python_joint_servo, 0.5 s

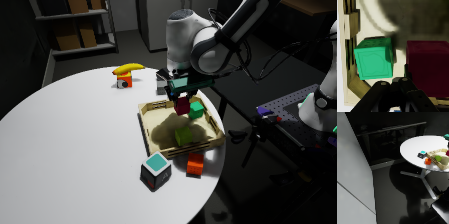R joints -10 23 -18 -123 9 143 64, 482 -273 102, 0 0 -100, 99 -11 0, 47. Camera 801 263 653, -31 -65 -70, -90 44 0
arm.servo_j([-0.178, 0.407, -0.311, -2.149, 0.154, 2.496, 1.114])
arm.gripper.move(0.047)

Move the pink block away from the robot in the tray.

arm.servo_j([-0.214, 0.530, -0.309, -2.060, 0.215, 2.518, 1.133])
arm.gripper.move(0.008)
